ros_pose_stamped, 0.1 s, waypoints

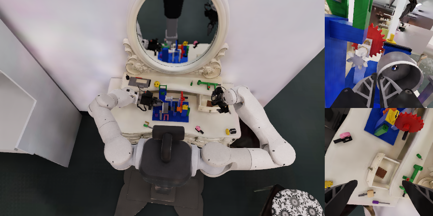R 386 -292 238, 32 15 -94, 86 36 35, 82. L 440 36 92, -6 -97 -24, -97 0 25, 1. Camera -199 12 1242, 47 2 -88, 6 -100 1
right_pose: {position: {x: 0.3857, y: -0.2915, z: 0.2380}, orientation: {x: 0.544, y: 0.819, z: 0.154, w: 0.093}}
right_gripper: {position: 0.0819}
left_pose: {position: {x: 0.4405, y: 0.0358, z: 0.0923}, orientation: {x: 0.609, y: -0.501, z: 0.360, w: 0.498}}
left_gripper: {position: 0.0014}

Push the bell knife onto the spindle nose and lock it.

right_pose: {position: {x: 0.3863, y: -0.2954, z: 0.2369}, orientation: {x: 0.554, y: 0.816, z: 0.142, w: 0.085}}
right_gripper: {position: 0.0824}
left_pose: {position: {x: 0.4400, y: 0.0355, z: 0.0919}, orientation: {x: 0.609, y: -0.501, z: 0.360, w: 0.498}}
left_gripper: {position: 0.0000}
